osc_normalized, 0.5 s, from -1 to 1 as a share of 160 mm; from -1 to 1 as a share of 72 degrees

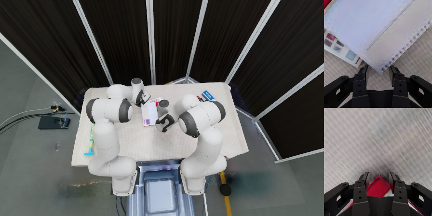R 391 -37 21, 0 0 -100, -80 59 0, 36. L 562 152 40, 0 0 -100, -80 59 0, 36. Camera -134 -10 1260, 47 -1 -88, -1 -100 1

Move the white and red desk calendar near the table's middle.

[0.016, 0.023, 0.002, 0.000, 0.000, 0.000, 0.15, -0.019, -0.019, 0.002, 0.000, 0.000, 0.000, 0.16]
